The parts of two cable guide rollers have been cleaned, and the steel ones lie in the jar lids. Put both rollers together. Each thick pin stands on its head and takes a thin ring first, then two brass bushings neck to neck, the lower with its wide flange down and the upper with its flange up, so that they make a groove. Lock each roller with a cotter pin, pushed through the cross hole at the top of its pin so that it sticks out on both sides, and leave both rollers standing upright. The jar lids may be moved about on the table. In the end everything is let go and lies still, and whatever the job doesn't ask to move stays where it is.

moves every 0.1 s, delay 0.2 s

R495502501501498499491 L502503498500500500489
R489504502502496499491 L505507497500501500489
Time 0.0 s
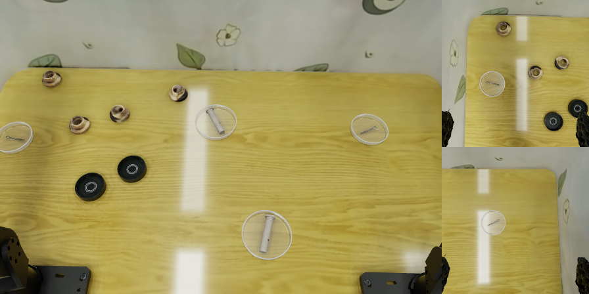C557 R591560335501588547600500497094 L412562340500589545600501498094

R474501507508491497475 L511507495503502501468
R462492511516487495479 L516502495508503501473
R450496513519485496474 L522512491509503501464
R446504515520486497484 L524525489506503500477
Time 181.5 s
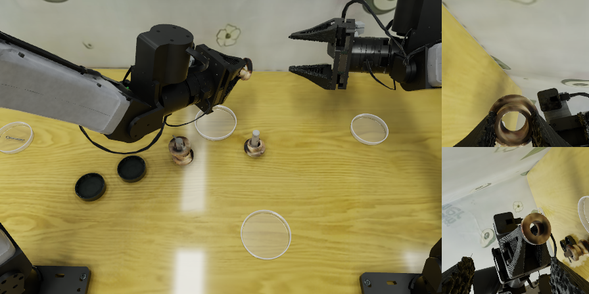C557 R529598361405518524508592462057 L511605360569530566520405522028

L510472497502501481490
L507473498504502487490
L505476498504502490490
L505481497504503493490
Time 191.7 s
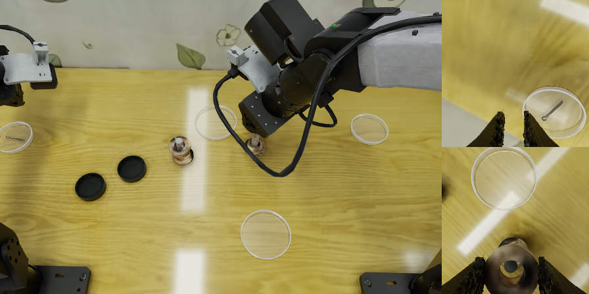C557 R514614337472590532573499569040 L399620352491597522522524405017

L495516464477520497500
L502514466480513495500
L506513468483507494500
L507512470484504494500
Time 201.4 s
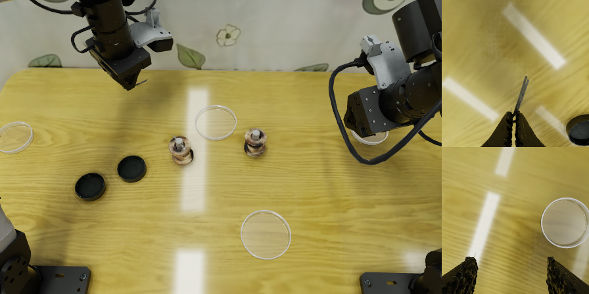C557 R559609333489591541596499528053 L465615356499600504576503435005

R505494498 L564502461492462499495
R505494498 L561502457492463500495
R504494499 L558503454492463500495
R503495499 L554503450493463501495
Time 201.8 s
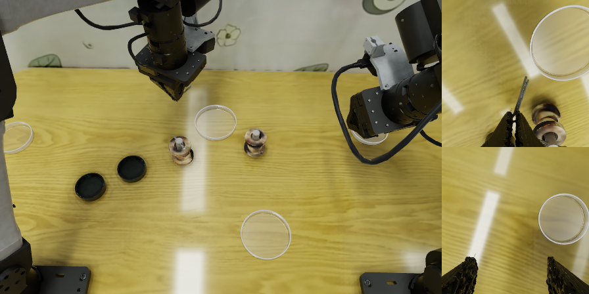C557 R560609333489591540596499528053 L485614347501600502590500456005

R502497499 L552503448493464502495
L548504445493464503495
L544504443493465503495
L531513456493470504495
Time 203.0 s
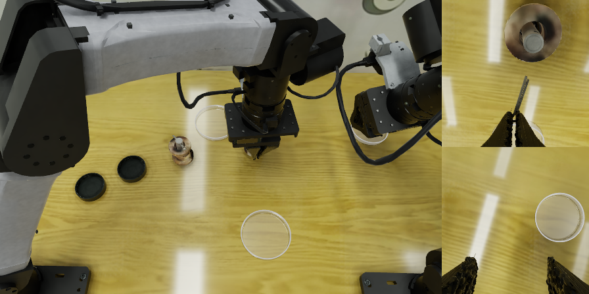C557 R561608332489590542596499527053 L514618321499600496600501510005

L500510501498498500495
L499509500
L498508499
L497507498
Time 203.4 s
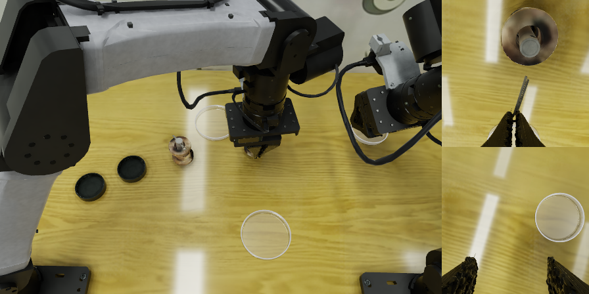C557 R561608332489590542596499527053 L515619322501600495599500512005

L497504498
L498502499
hold
hold
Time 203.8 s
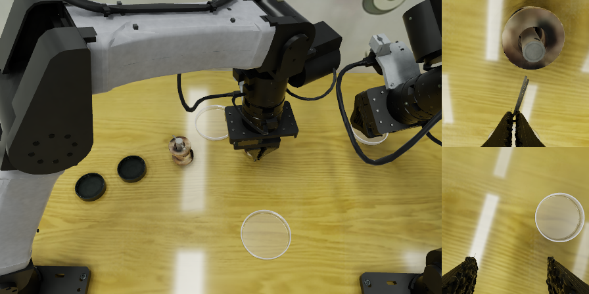C557 R561608332489590542596499527053 L515620321500600494599501512005

hold
L499501501500501501495
L499501503500503501495
L498502504500504501495
L498501506501505500495
L499498505501505500495
L500497503501505499495
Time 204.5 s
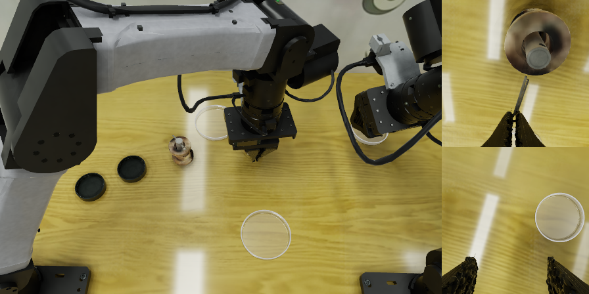C557 R561608332489590542596499527053 L514622322499600494599502511005

L501497502501504499495
L501497501501504500495
L501497501501504499495
L501497501501503500495
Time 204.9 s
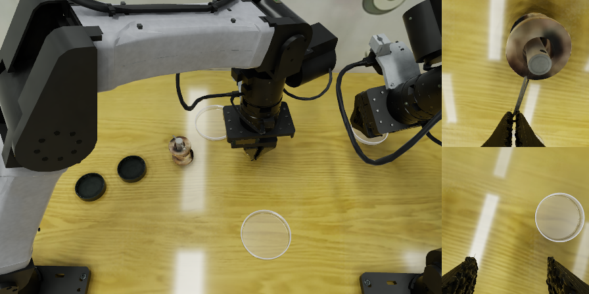C557 R561608332489590542596499527053 L514622322499600494599502510005

L501497501
L501497501
L501497501
L501497501
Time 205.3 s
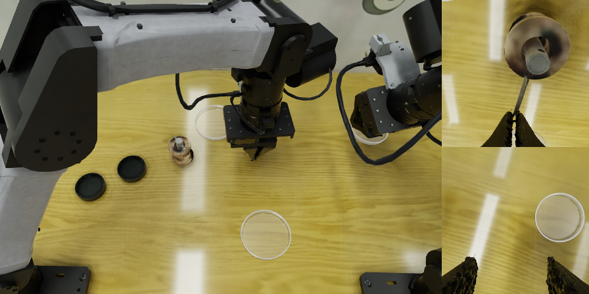C557 R561608332489590542596499527053 L514622322499600494600502508005

L501497501
L501498500
hold
L498501499
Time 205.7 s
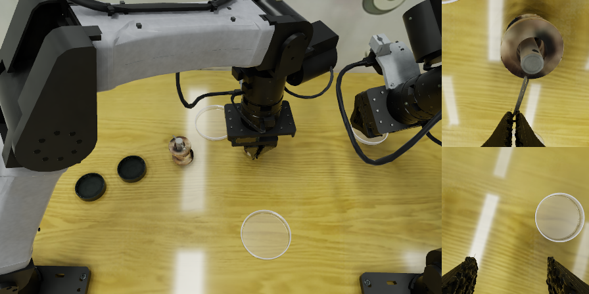C557 R561608332489590542596499527053 L515621323500600494600500508005

L498500499
L498500499
hold
hold
hold
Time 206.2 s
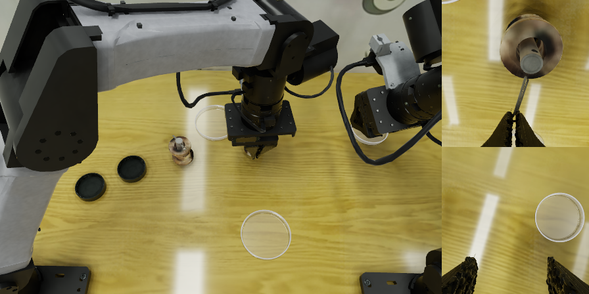C557 R561608332489590542596499527053 L514621323499600494600501508005

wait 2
L500500500500498500495
L500500501500496500495
L500500502501497500495
L501500503502498500495
L501501505503499500495
L501501506504499500495
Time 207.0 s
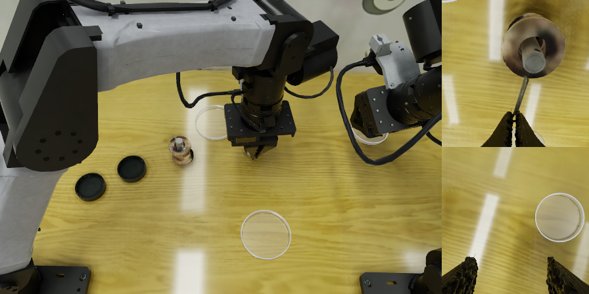C557 R561608332489590542596499527053 L514621323499600494600501508005

L501501506503499500495
L502501505503498499495
L502501505
L502502504502499499495
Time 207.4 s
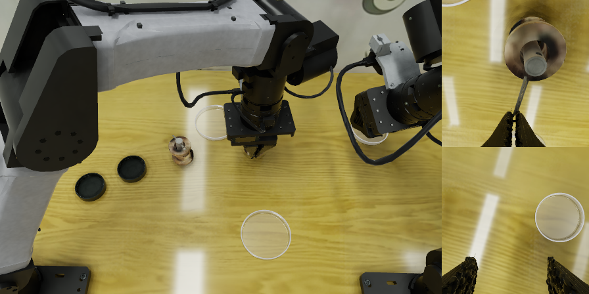C557 R561608332489590542596499527053 L514621323498600495600502508005

L502502504
L502503504
L503503503
L502504502501500500495
L501504501
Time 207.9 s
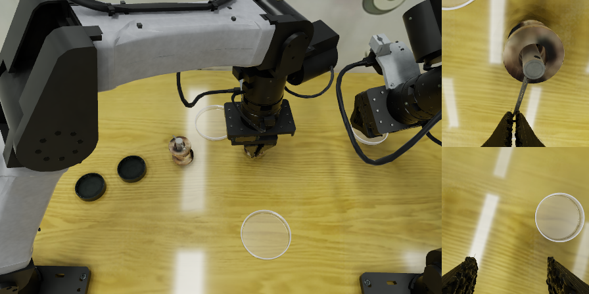C557 R561608332489590542596499527053 L514621324499600496600502508005

L501503501
L501502501500496500495
L501500502500491500495
L501500502501492499495
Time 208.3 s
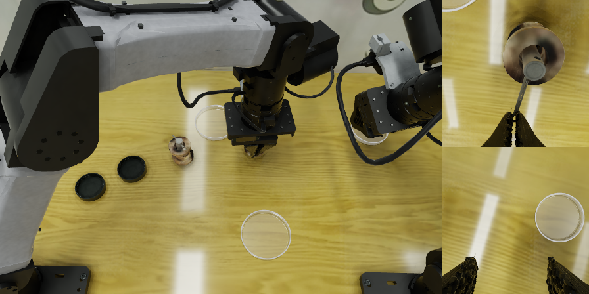C557 R561608332489590542596499527053 L514622324498600496600502509005

L502500501501494499495
L502499501501505499495
L501499501501514499495
L501499501501514499495
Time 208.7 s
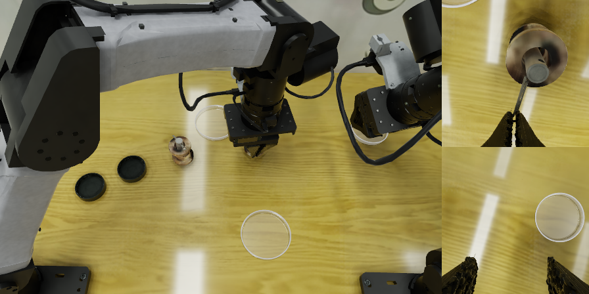C557 R561608332489590542596499527053 L514622324498600496599502515005

L501499502501511499495
L501499502501502499495
L501499502501494500495
L501499501501496499495
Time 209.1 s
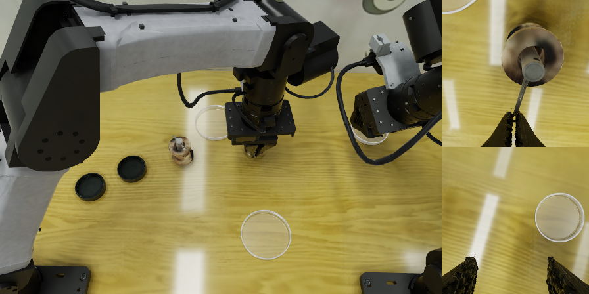C557 R561608332489590542596499527053 L514622324498600497600502507005

L501499501501498499495
hold
hold
hold
